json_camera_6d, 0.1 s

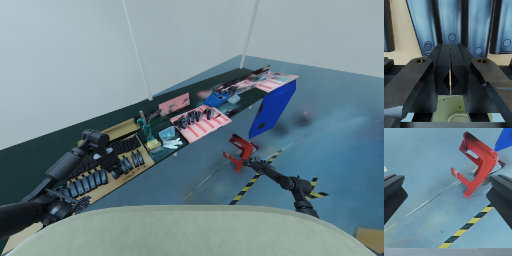R 408 228 885, -1 -4 100, 100 -3 1, 78. L -486 284 817, 0 73 68, 77 -43 47, 1. Base. Camera 820, 0 -73 -68
{"right": {"position": [0.408, 0.228, 0.885], "rotation": [-0.028, -0.999, -0.037, 1.000, -0.028, 0.011], "gripper": 0.078}, "left": {"position": [-0.486, 0.284, 0.817], "rotation": [-0.632, -0.527, 0.568, 0.775, -0.428, 0.465], "gripper": 0.001}, "base": [0.000, 0.000, 0.000]}

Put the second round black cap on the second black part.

{"right": {"position": [0.408, 0.227, 0.885], "rotation": [-0.027, -0.999, -0.038, 1.000, -0.028, 0.012], "gripper": 0.078}, "left": {"position": [-0.487, 0.284, 0.818], "rotation": [-0.632, -0.527, 0.568, 0.775, -0.428, 0.465], "gripper": 0.000}, "base": [0.000, 0.000, 0.000]}
